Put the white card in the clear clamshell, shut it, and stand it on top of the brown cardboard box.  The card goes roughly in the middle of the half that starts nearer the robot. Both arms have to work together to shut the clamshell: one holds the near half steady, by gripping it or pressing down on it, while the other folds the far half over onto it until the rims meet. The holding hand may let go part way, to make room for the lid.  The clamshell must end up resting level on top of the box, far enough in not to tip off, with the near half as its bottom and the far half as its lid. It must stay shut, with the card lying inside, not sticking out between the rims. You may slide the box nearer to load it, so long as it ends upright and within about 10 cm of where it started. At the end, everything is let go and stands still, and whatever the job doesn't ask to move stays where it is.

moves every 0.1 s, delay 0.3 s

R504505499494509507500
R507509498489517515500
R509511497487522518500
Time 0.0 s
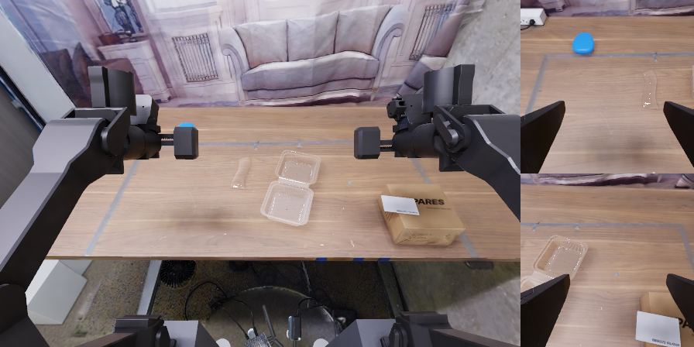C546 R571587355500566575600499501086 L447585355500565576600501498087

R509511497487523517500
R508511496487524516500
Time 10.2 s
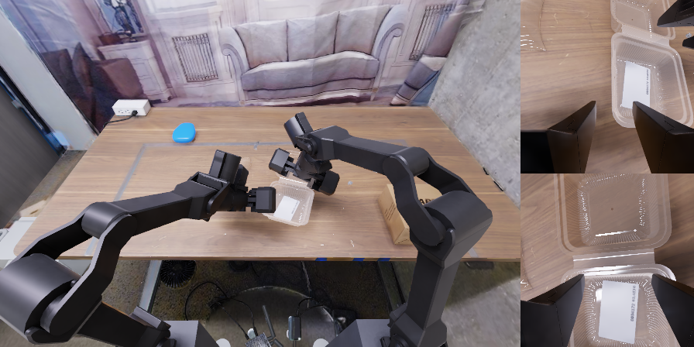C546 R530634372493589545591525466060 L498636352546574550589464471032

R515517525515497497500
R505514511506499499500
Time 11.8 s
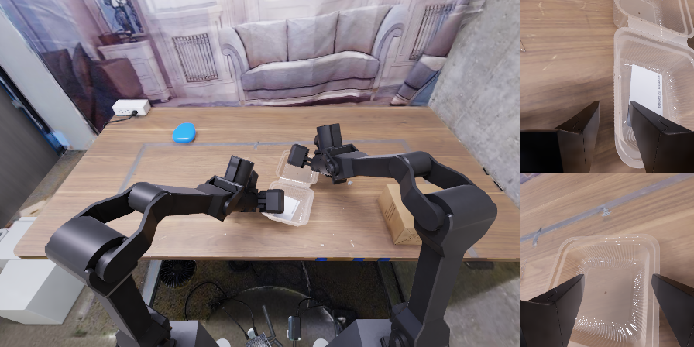C546 R542637392488566574594532487060 L504645357545574550589465472026

L501501501500501500495
L500501500500500500496
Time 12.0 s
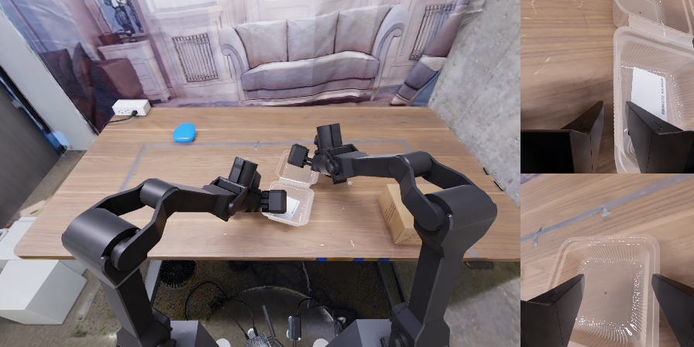C546 R542637392488566574594532487060 L505647359545573551589465471020

L500500500500500500495
hold
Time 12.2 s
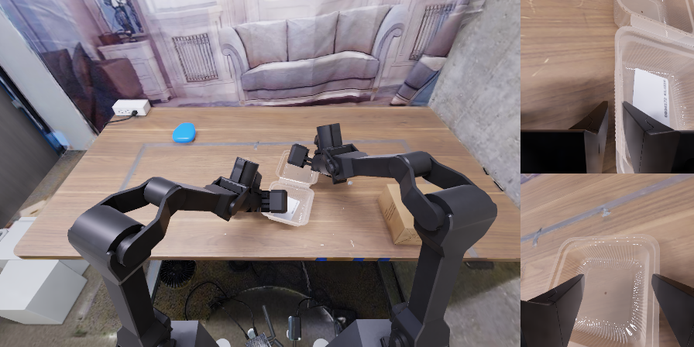C546 R542637392488566574594532487060 L506648360545574551589465472013

hold
hold
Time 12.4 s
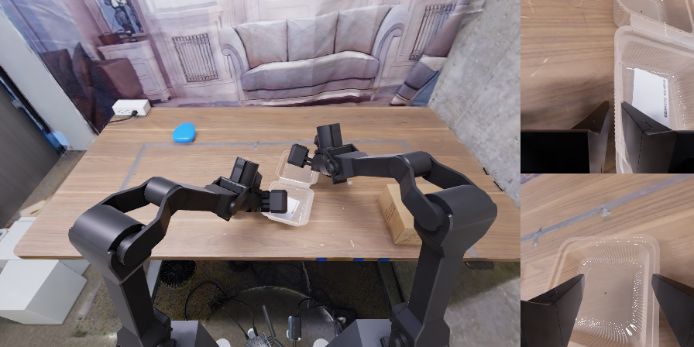C546 R542637392488566574594532487060 L506648360545574550589465471007

hold
hold
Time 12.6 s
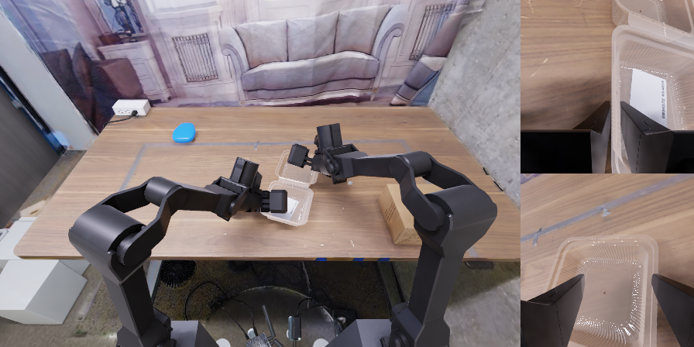C546 R542637392488566574594532487060 L506648360545574550589465471008

L500500500500500500495
L500500500500500500495
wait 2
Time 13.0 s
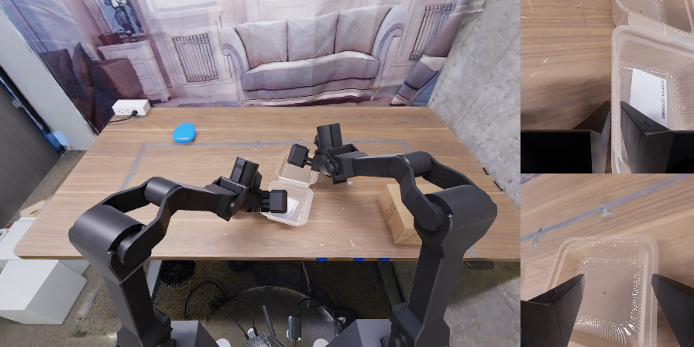C546 R542637392488566574594532487060 L506648360545574550589465471004

hold
hold
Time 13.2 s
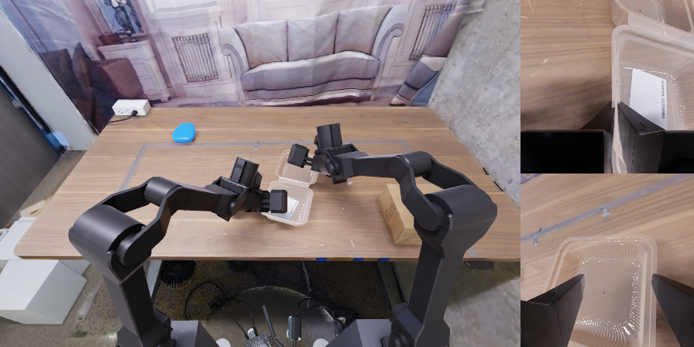C546 R542637392488566574594532487060 L506648360545574550589465471000

hold
L500500499500496499500
L500500498500492499500
L499500498500494500500
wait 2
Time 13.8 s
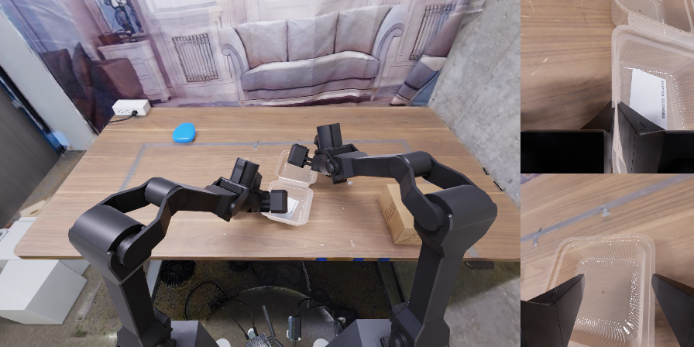C546 R542637392488566574594532487060 L506648359544573552590464474000

hold
hold
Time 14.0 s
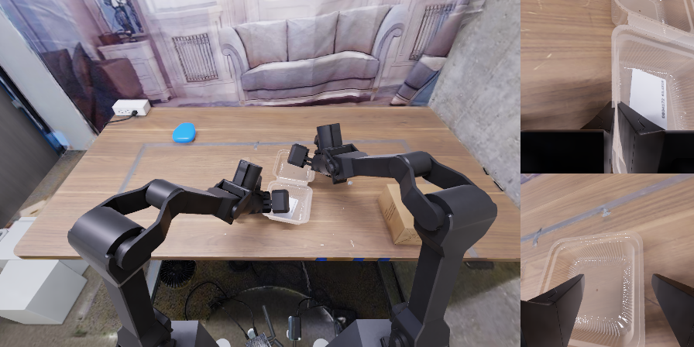C546 R542637392488566574594532487060 L506648359542573554591464478000

hold
hold
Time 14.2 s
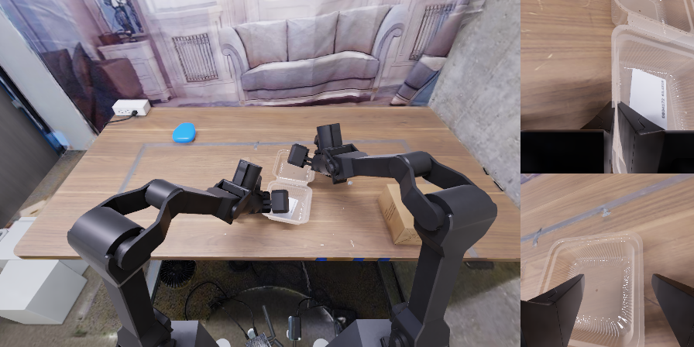C546 R542637392488566574594532487060 L506648359542573554591465478000

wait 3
R499510507500504505500
R497521514499508510500
R496523517499507509500
R497518517499504505500
R496514516
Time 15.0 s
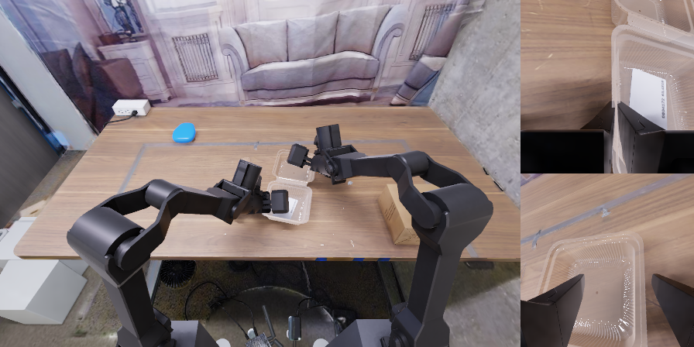C546 R542640394488566574592535484060 L506648359542573554591465478000

R496513516
R494505511
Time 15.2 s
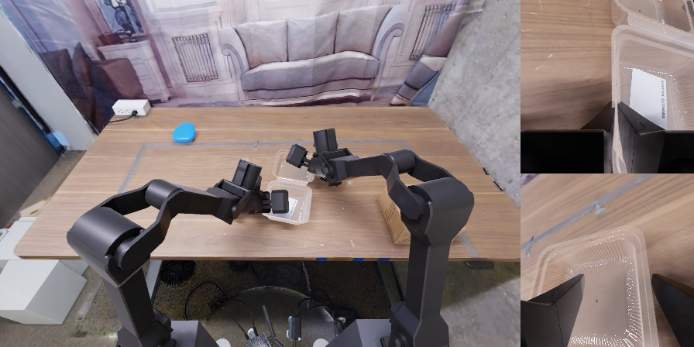C546 R541644397488566574589541479060 L506648359542573554591465478000

R491497506500499500500
R494489502501496499500
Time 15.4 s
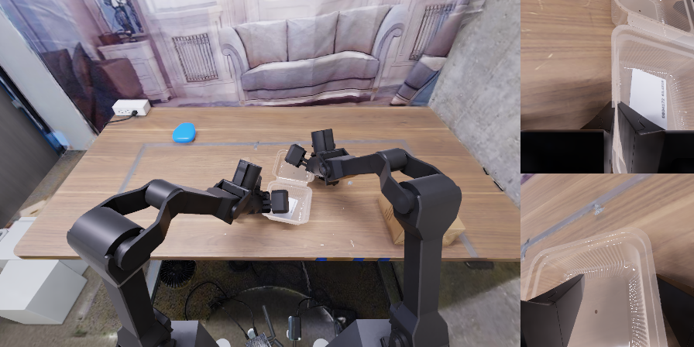C546 R540647400488566574588541478060 L506648359542573554591465478000

R497485500502494499500
R498478497503491497500
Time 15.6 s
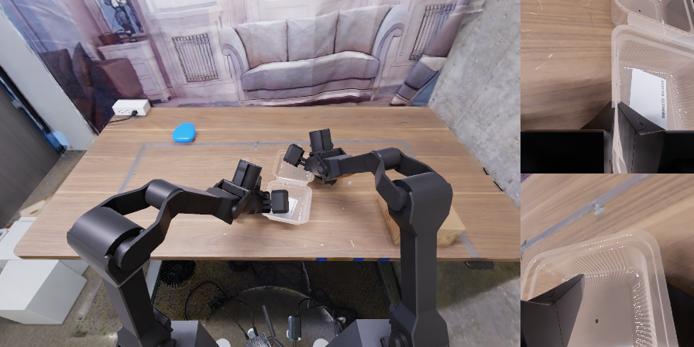C546 R539648402488566574588541478060 L505648359542573554591465478000

R498474495503489496500
R498473491503489494500
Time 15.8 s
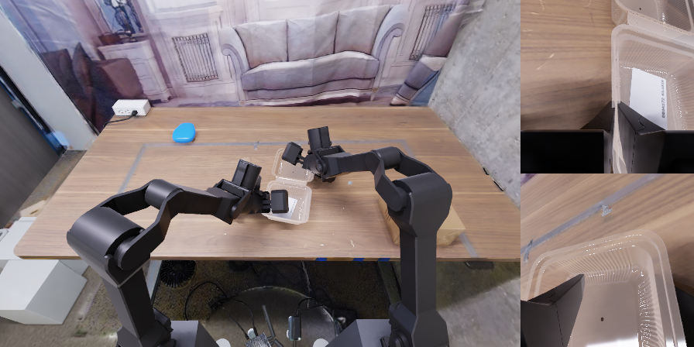C546 R538646402486566574589541481060 L505648359541573554591465478000

R498473490503489494500
R496475486503490493500
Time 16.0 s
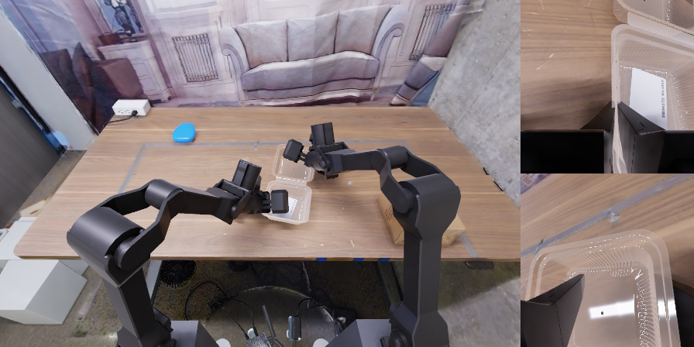C546 R538641402482564575591540487060 L505648359541573554591465478000

R495477484503491492500
R494479481503492490500
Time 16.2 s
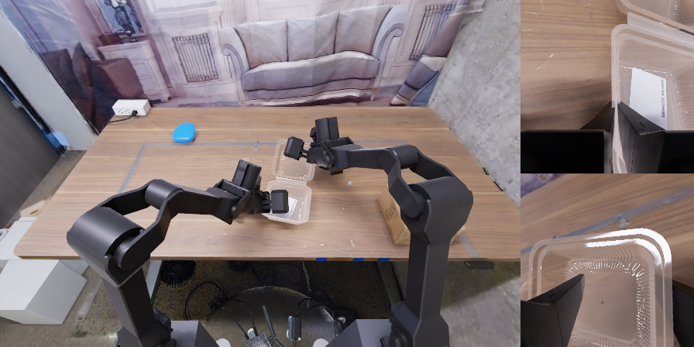C546 R538636400479563574593536495060 L505648359541573554591465478000

R494481480503493490500
R494484477502494489500
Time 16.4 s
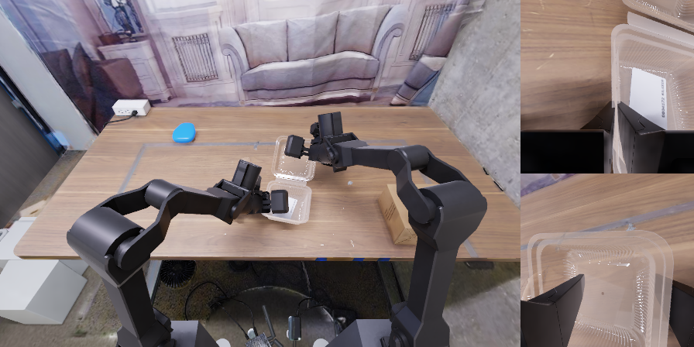C546 R537630398477563574595532503060 L505648359541573554591465478000

R494487476502495489500
R494490475501496488500
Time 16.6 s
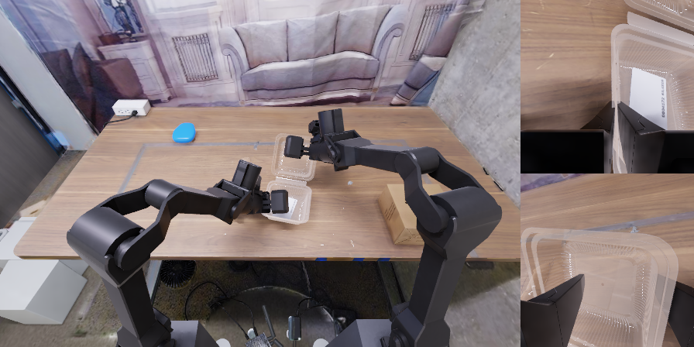C546 R536626394477563574596525509060 L505648359541573554591465478000

R495492474501498488500
R494496472500499487500
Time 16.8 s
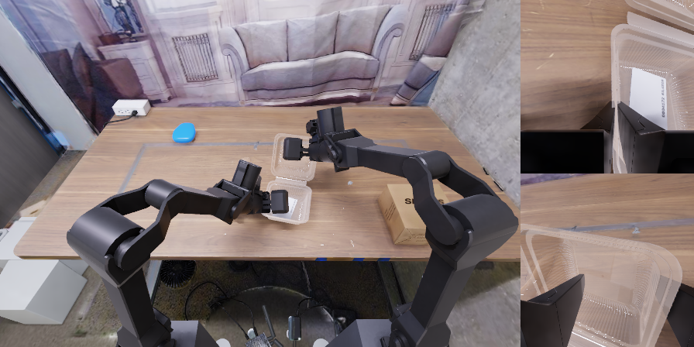C546 R535623390478563574597518513060 L505648359541573554591465478000

R493500472499500487500
R494502472499501487500
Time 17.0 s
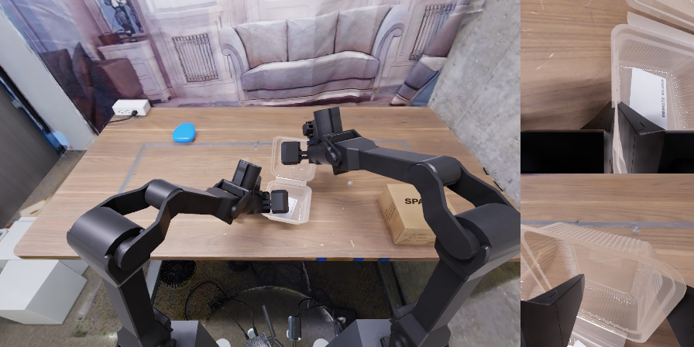C546 R534620385482564574598510516060 L505648359541573554591465478000

R494504472498502488500
R497503483499502493500
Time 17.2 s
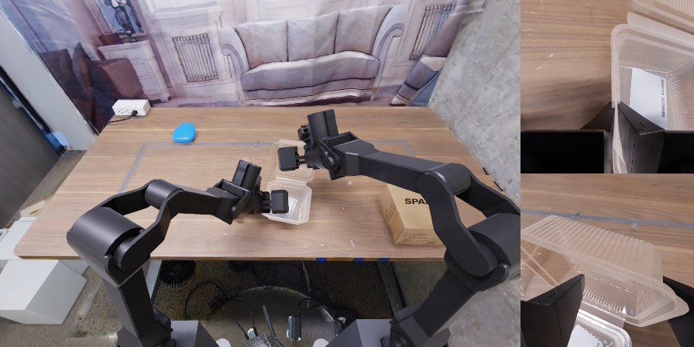C546 R532619379487566574599501517060 L505648359542573554591465478000

R499502495
hold
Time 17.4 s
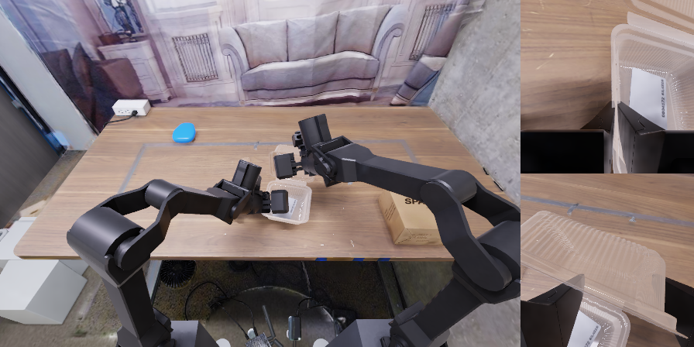C546 R531620374493567574598492517060 L505648359542573554591465478000

hold
hold
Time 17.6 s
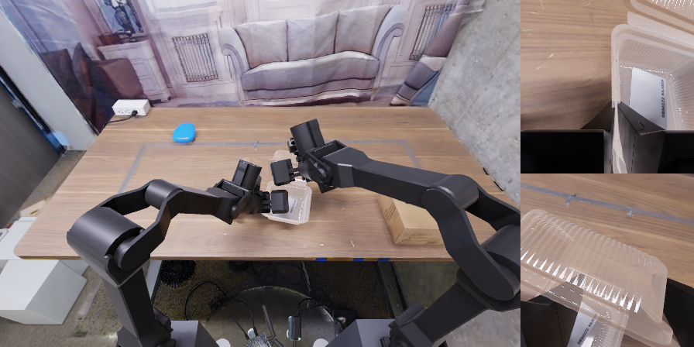C546 R530620371497568574598487516060 L505648359542573554591465478000

hold
hold
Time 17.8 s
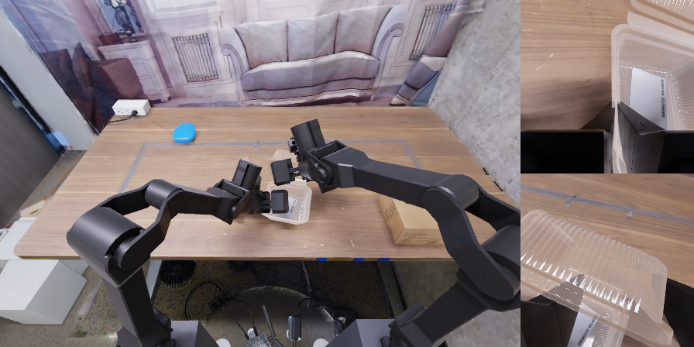C546 R530620371497567574598488516060 L505648359542573554591465478000

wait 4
R503493492 L501501500500500500514
R505486484 L500500500500500500514
R500472484498501504500 L500500500499500500522
R494463488496503509500 L500500500500500500510
R495465507497503510500 L495491494500500500507
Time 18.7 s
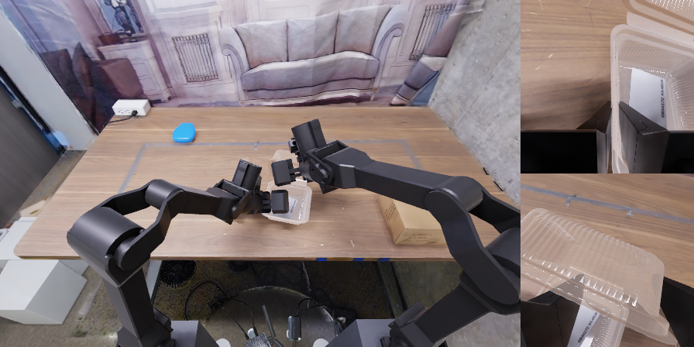C546 R531619369497568574598488516060 L506648359542573554591465478011

R500474526498502507500 L489484487
R506492537499501503500 L486481485502502499500
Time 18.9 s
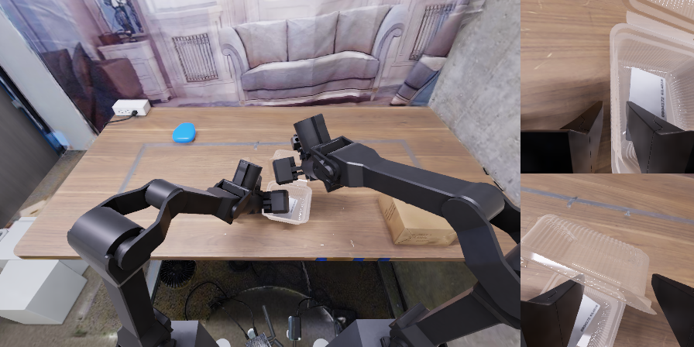C546 R531613366496569572599491515060 L506648359542574553591465478025

R508504538 L485483485505504499500
R507515530 L485488487513510498500
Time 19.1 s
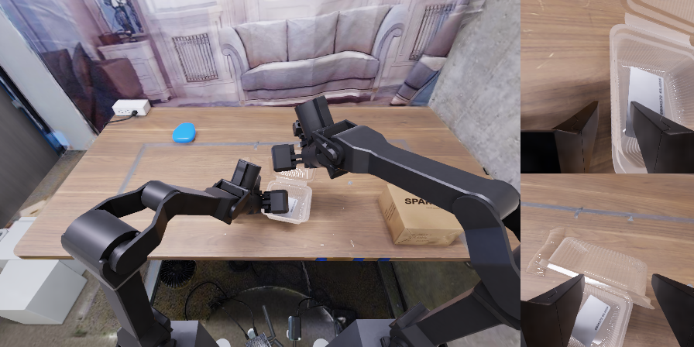C546 R530606369492570571599499512060 L504646358542573553591465478028

R504518521500499500500 L486491490519514498500
R498513495500497500500 L485493491522515499500
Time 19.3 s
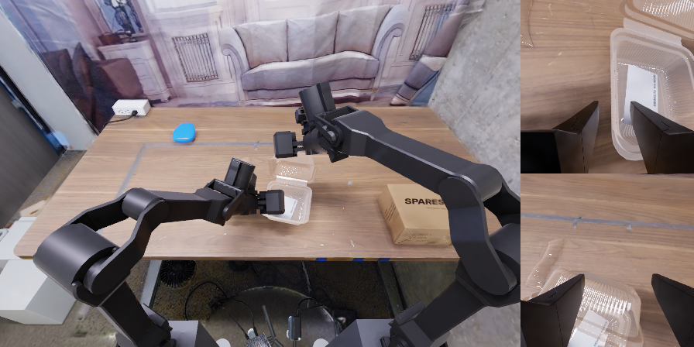C546 R531605376491570571599501511060 L502642355543572554590464476028

R493507474500496500500 L485493492523513500500
R490504465500495500500 L488496493524512501500
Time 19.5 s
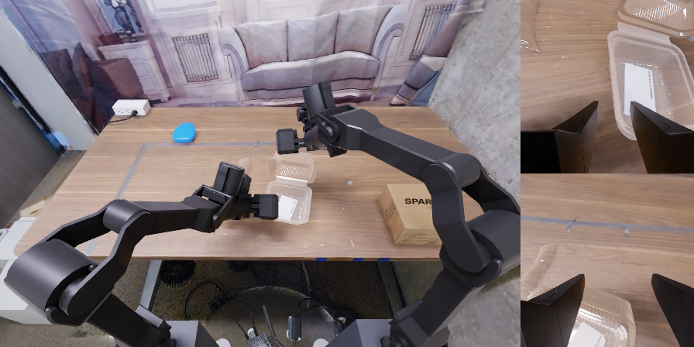C546 R533609382491570571599501511060 L499640352549566558587466465028

R492506466500495499500 L490497494524512502500
R492510466500496500500 L496509499515507502473
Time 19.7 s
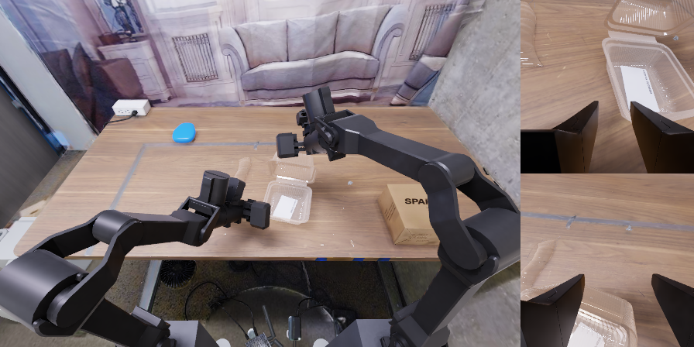C546 R532611380490571570599501514060 L496638351555556562583472452028

R492513467501496500500 L500521503505502501473
R492517469502495501500 L502517503500500500488
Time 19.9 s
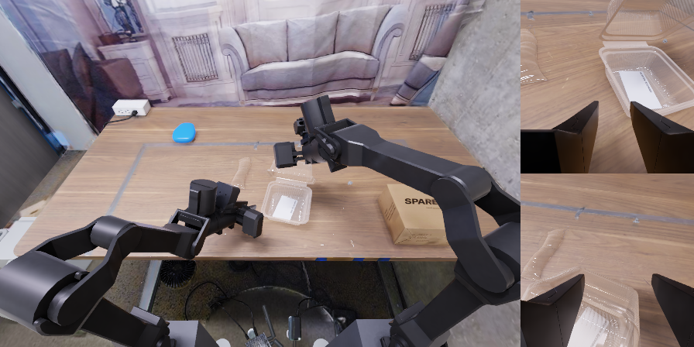C546 R530612373487571570598501518060 L493637349560546565578482441028

R492520472503495501500 L500506501
R493523475504496501500
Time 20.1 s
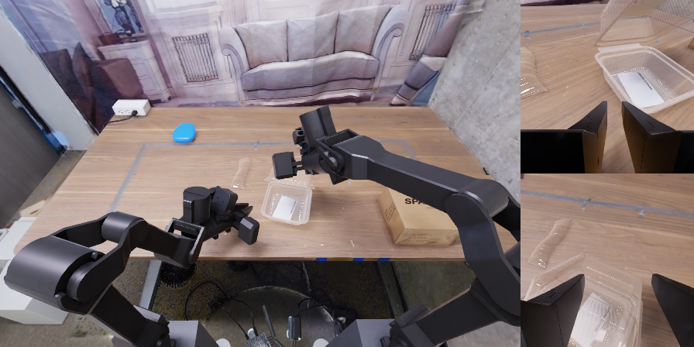C546 R528614366485570569598500520060 L493640349563540566575489435006

R494525478505496501500
R496523483504496501500
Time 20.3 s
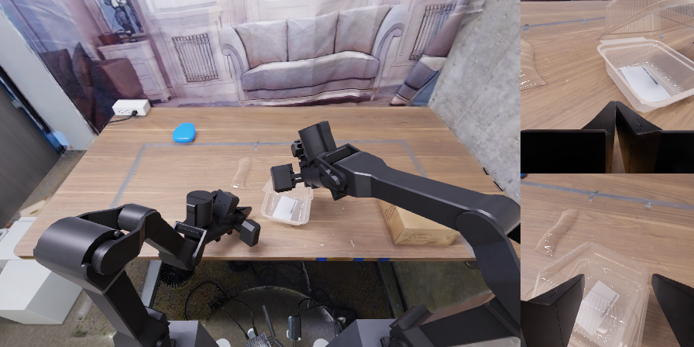C546 R527618360482569570597501524060 L493642350563540567576488436000

R497520488503496501500
R497517492503497501500
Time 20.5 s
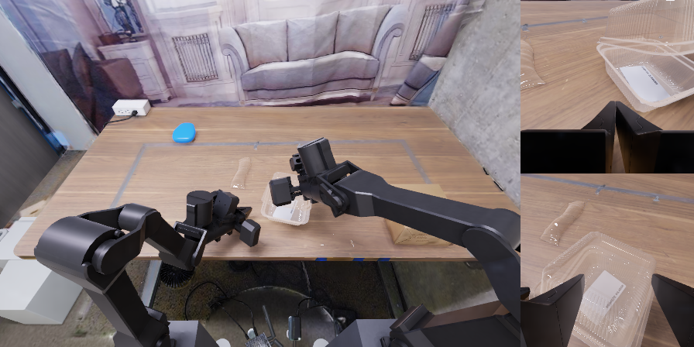C546 R525622354480567571596500527060 L493642350563540567576488436000

R498510495
R500503498
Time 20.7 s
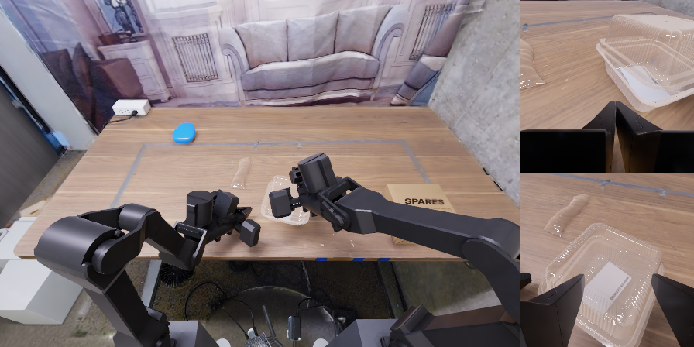C546 R525627351477565572596501529060 L493643350563540566576488436000

hold
hold
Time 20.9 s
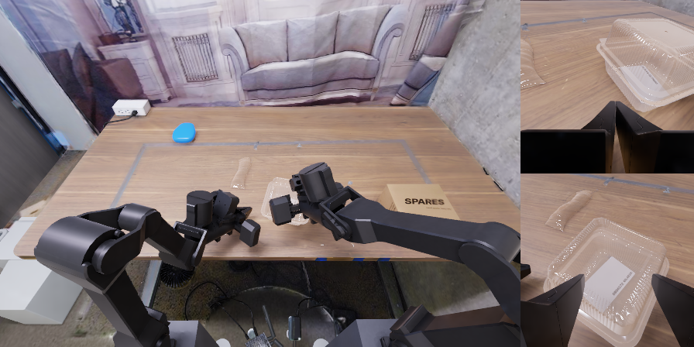C546 R524630350476564573595501531060 L493643350563540566576488436000

R499503498 L499494500
R498506497501499500500 L499488500500499499500
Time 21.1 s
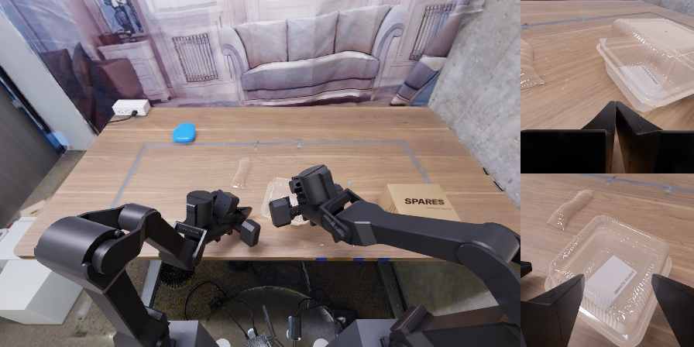C546 R524630349475563573595501531060 L493643350563540566576488436000

R505496488501504514512 L500491500
R513486480501509529512 L500497500
R516488477498512536514
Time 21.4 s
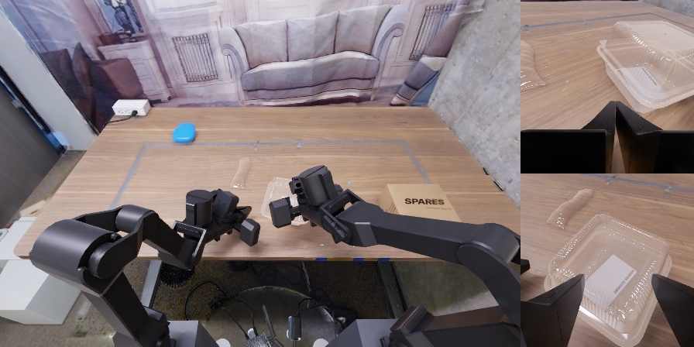C546 R524631349475563574595501531060 L493641350563540567576488436000

R514491479497512536506
R511501484493513533507
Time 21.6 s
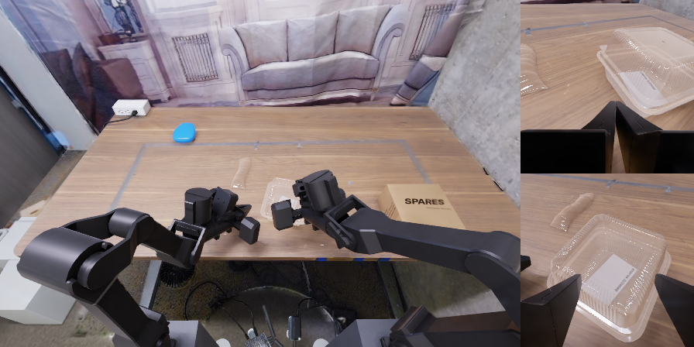C546 R525630346471559575595511528070 L493640350563540567576488436000

R509509488489514529500
R508516491486515528500
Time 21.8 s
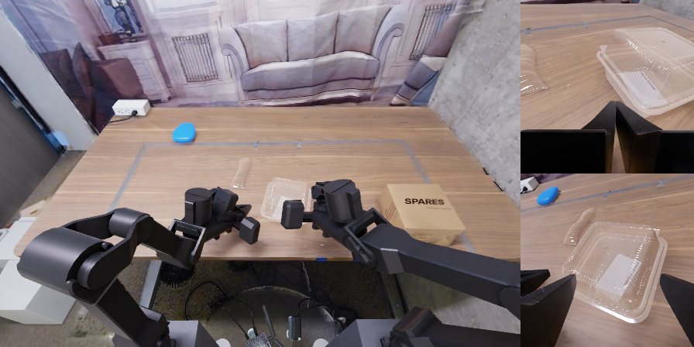C546 R528627342464552578592536519079 L493640350563540567576488436000

R507520492486515528500
R504513495492510517500
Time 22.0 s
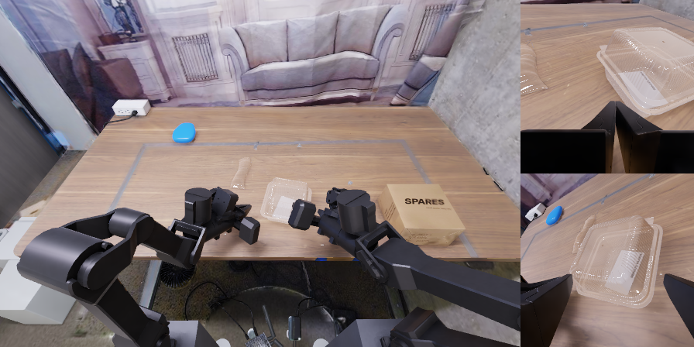C546 R530628339461548579583556507082 L493640350563540567576488436000

R501504499497503505500
hold
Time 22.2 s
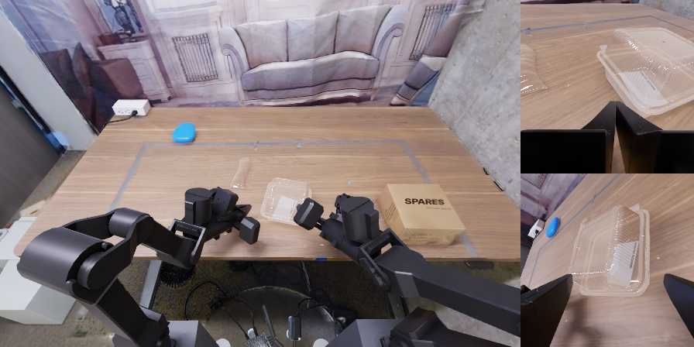C546 R532631337461548579571570492082 L493640350563540567576488436000

hold
hold
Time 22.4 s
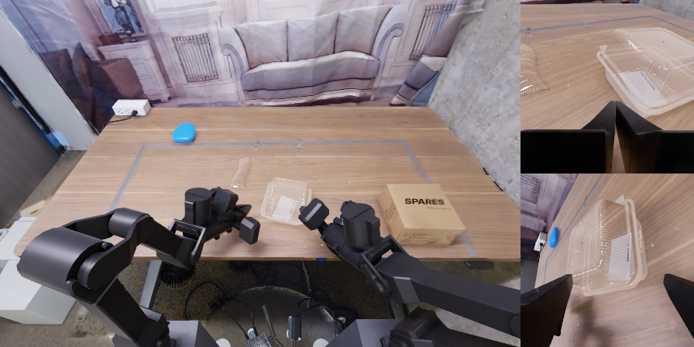C546 R533633336461548579562577485082 L493640350563540567576488436000

hold
hold
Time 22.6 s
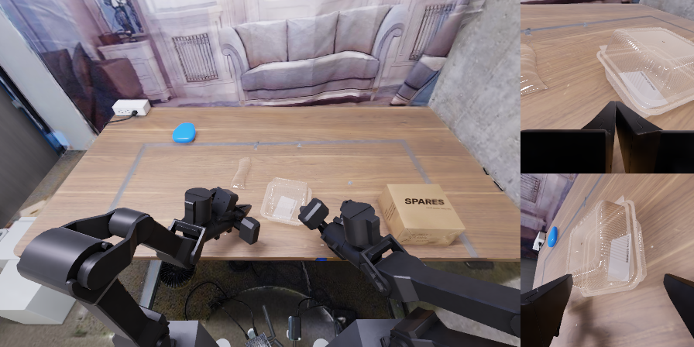C546 R533633336461548579563576485082 L493640350563540567576488436000

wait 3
R496505506 L503510500500500500506
R491509513 L506519499
R490510516 L510518504
R491509516 L512511511
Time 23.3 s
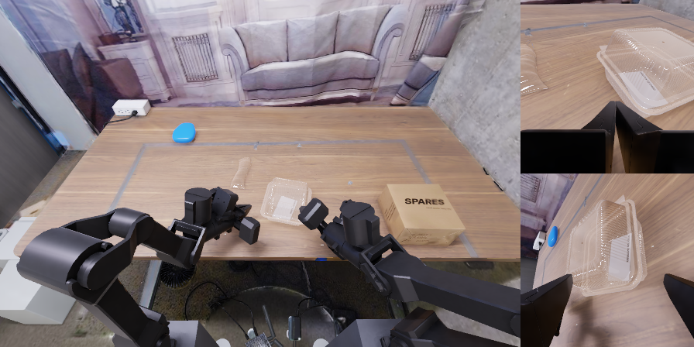C546 R532634337461548579563576485082 L493640350563540567576488436000

R492509516 L514508515
R493508515 L514508515
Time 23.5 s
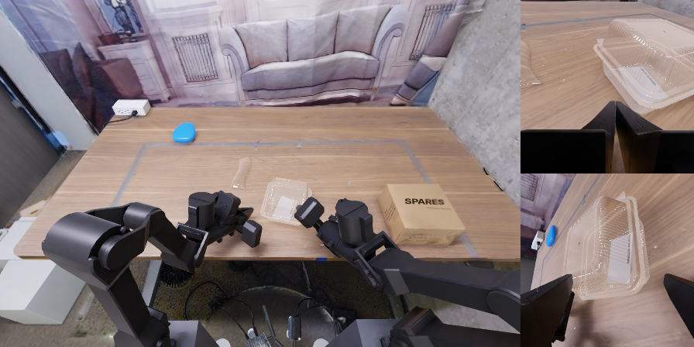C546 R530636339461548578563576485082 L495644350563539567576488436000

R496505510 L512504508
R497503505 L511501501
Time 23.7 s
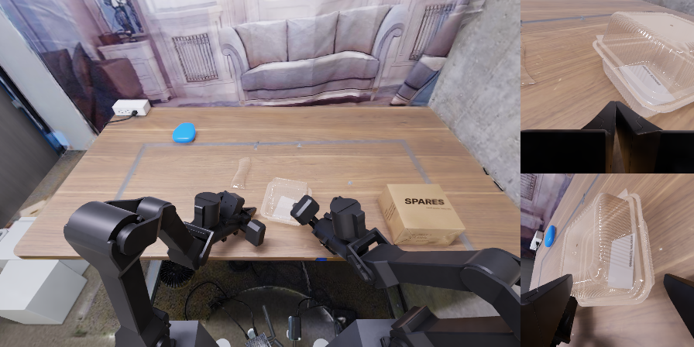C546 R529638343461548579563576485082 L497646352563540567576488436000

R499502502501500500495 L506500498
R500501500501500500495 L502500500
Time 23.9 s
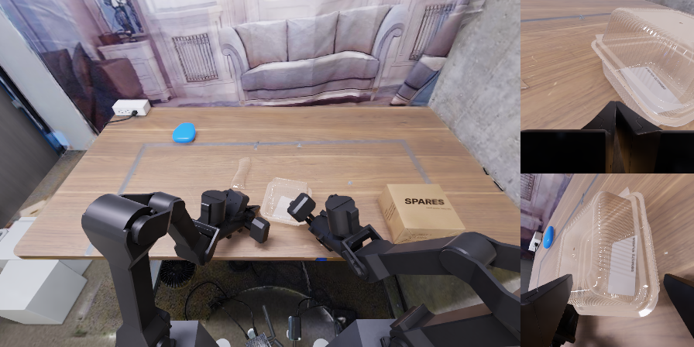C546 R528639345461548579563576485082 L500647355563540567576488436000

R500501499500500500492
R501502499499500500492
